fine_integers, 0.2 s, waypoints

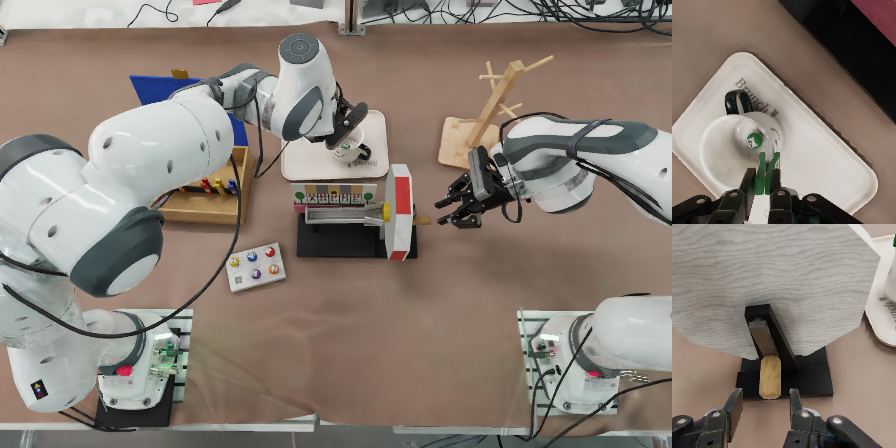R 298 -216 135, -12 67 -73, 98 -2 -18, 40. L 506 53 157, 13 -14 -98, -71 68 -19, 14. Camera -43 27 1046, 32 1 -95, 0 -100 -1
29792,-21595,13490,-18079,-16612,-5217,4042,50551,5335,15669,-12082,28207,-2802,1354

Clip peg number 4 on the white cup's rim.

29786,-21604,13476,-18077,-16601,-5228,4008,50553,5049,14752,-12156,28333,-2706,0
